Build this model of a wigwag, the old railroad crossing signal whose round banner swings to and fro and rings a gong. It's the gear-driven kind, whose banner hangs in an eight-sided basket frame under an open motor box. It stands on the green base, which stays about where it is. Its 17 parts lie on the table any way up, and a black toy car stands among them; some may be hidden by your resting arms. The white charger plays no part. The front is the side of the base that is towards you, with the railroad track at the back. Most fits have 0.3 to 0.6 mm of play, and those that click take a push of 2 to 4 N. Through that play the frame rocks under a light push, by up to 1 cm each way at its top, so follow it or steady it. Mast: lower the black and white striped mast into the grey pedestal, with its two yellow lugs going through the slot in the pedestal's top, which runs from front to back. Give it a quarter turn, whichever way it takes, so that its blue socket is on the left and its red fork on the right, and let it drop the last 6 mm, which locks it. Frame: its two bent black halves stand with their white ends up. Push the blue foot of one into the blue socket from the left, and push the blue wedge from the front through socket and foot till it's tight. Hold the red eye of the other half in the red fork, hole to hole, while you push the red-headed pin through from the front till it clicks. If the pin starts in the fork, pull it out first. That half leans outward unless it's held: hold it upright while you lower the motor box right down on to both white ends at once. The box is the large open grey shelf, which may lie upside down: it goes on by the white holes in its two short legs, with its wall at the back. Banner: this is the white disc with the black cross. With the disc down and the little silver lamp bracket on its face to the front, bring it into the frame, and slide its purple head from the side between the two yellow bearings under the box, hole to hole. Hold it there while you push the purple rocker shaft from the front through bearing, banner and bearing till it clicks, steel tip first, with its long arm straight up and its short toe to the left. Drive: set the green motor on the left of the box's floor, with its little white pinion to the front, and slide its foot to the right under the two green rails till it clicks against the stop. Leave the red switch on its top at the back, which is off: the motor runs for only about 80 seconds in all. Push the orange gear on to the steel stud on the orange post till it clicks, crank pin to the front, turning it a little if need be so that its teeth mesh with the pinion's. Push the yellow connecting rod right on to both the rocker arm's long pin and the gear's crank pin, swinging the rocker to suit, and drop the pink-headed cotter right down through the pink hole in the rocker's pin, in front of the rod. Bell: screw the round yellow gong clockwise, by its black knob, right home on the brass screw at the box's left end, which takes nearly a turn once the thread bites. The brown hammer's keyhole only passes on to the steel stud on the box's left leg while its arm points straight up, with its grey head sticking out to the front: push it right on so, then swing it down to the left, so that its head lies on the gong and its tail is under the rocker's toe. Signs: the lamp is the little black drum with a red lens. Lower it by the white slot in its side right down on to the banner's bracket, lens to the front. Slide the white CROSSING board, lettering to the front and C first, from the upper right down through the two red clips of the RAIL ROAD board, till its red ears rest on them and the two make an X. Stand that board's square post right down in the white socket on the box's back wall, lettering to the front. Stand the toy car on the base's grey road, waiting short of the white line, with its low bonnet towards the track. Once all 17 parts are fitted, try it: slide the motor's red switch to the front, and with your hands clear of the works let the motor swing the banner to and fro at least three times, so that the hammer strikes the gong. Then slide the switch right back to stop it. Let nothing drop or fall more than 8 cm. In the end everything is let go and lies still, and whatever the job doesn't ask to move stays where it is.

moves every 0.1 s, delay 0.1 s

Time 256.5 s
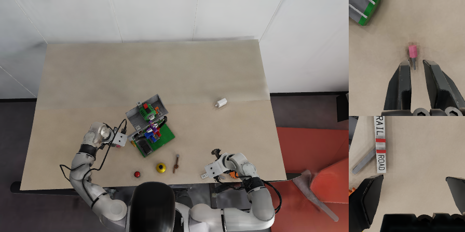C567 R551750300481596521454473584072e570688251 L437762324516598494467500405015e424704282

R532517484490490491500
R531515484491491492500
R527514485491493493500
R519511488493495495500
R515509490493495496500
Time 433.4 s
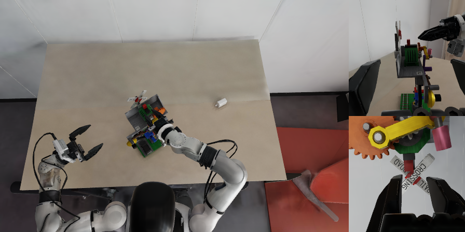C567 R481694337441529576420496440027e547672278 L439689314581488558559503419078e412690242

R503498505
R503499504
R503499504
R503499504
R503499504
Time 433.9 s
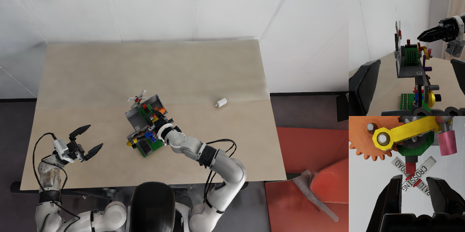C567 R481694338442529576420499440027e546673279 L439689314581488558559503419078e412690242

R502499502
hold
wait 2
R498501502
R496502504500501499500
R495502505
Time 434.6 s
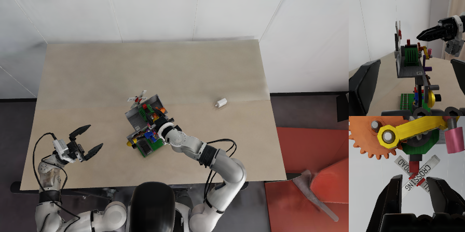C567 R481694339443528577420498441027e546673279 L439689314581488558559503419078e412690242

R495503506
R496503507
R496504506
R496504506500501498500
R496505506
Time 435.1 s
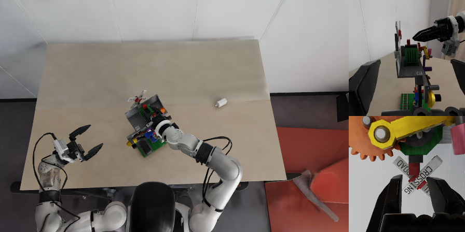C567 R479695341443529577419499441027e543673281 L439689314581488558559503419078e412690242

R497504505
R498504505
R497504505
R497504505
R498503505
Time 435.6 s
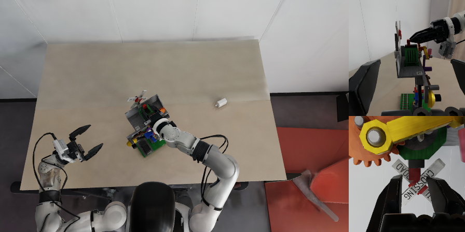C567 R478695343444529578419499442027e541674282 L439689314581488558559503419078e412690242

R499504504
R499504502
R499503501
R499502501
R500502501
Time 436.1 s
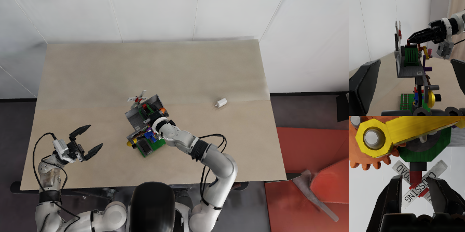C567 R477696344444529578419499442027e540674283 L439689314581488558559503419078e412690242

R500503500
R500502500
hold
R499501499500500500472
R500500499500500500472
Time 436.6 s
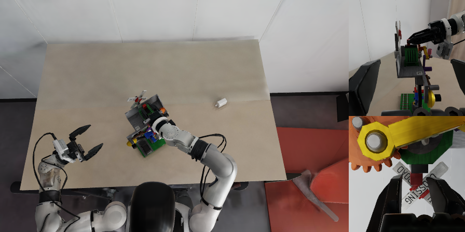C567 R477696344444529578419500442021e540674283 L439689314581488558559503419078e412690242

R500500499500500500486
R500500500500500500488
R500500500500500500488
R500500500500500500488
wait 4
R502500498
R503500496
R504500494
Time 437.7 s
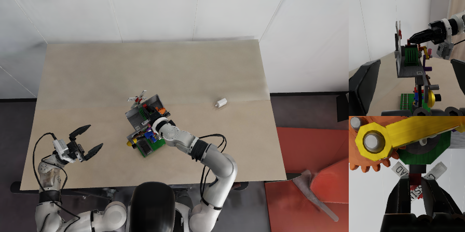C567 R477696344444529578419500442012e541674283 L439689314581488558559503419078e412690242

R504500494
R503500493
R503500493
R504500493
R504500493
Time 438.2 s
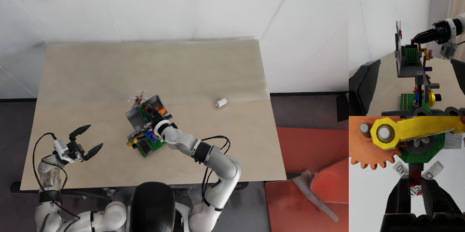C567 R479696342444529578419500442012e543674282 L439689314581488558559503419078e412690242

R504500494
R503500493
R502501495
R501501497
hold
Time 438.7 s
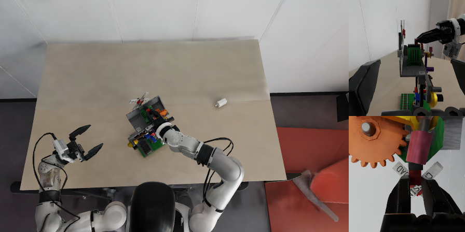C567 R480696340444528578419500442012e545673280 L439689314581488558559503419078e412690242

hold
hold
R500500499499500500517
R500501499499500500517
R500499500500500500513
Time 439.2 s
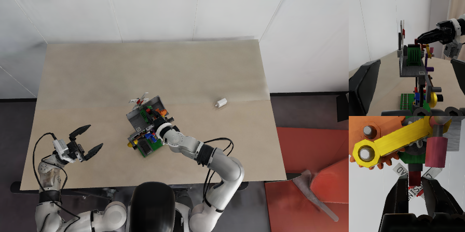C567 R481697339444530577419500442027e545673280 L439689314581488558559503419078e412690242

R500497501
R500497501
R500497501
R500498501
hold
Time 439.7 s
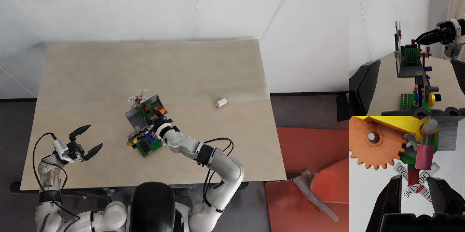C567 R480697339444530577419500442028e545673280 L439689314581488558559503419078e412690242

hold
hold
hold
hold
hold
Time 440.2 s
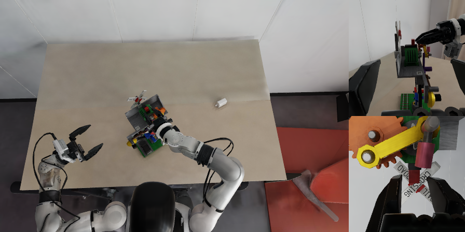C567 R481696339444530578419500442028e545673280 L439689314581488558559503419078e412690242

R506497492
R513493483
R509496484
R506500483
R507500484
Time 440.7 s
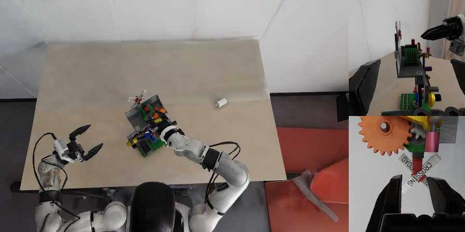C567 R484693336445528579418500443028e549672277 L439689314581488558559503419078e412690242

R509498483
R504501488
R503502490
R504502491
R505501491
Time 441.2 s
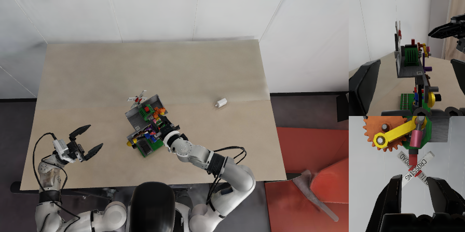C567 R487692331445528578418500442028e553672273 L439689314581488558559503419078e412690242

R504502491
R504502491
R504501492
R503502493
R501503495
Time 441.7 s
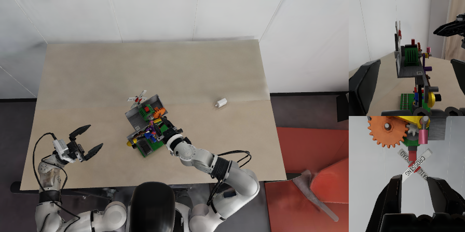C567 R490690327444528578419500442028e555672270 L439689314581488558559503419078e412690242

R500504497
R500504498
R500504499
R500504499
R500503500
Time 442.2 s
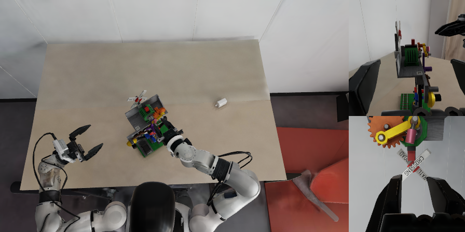C567 R490691327444528578419500442028e555672270 L439689314581488558559503419078e412690242

R500503500
R500502500
hold
hold
hold
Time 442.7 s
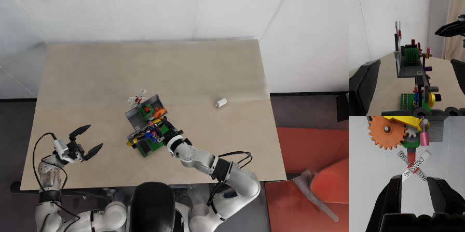C567 R490691326444529578419500442028e555672270 L439689314581488558559503419078e412690242

hold
hold
hold
hold
hold
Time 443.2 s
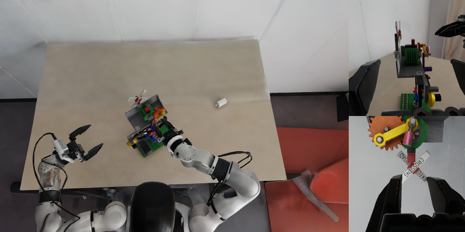C567 R490691326444529578419500442028e555672270 L439689314581488558559503419078e412690242

hold
hold
hold
hold
hold
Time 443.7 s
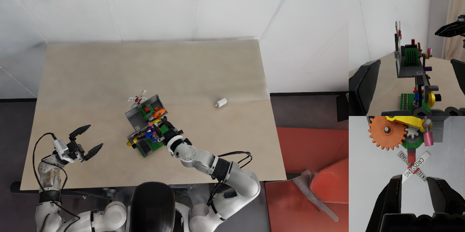C567 R490691326444529578419500442028e555672270 L439689314581488558559503419078e412690242

hold
hold
hold
hold
hold
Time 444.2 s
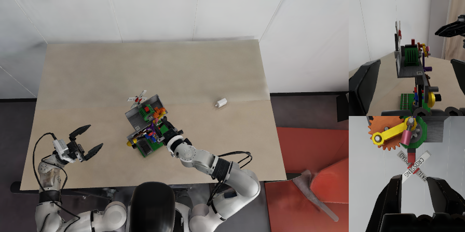C567 R490691326444529578419500442028e555672270 L439689314581488558559503419078e412690242

hold
hold
hold
hold
hold
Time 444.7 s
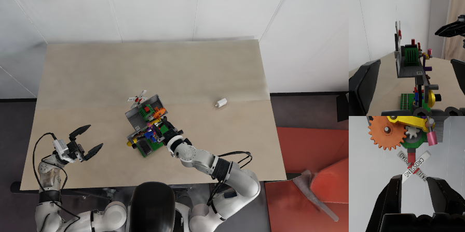C567 R490691326444529578419500442028e555672270 L439689314581488558559503419078e412690242

hold
hold
hold
hold
hold
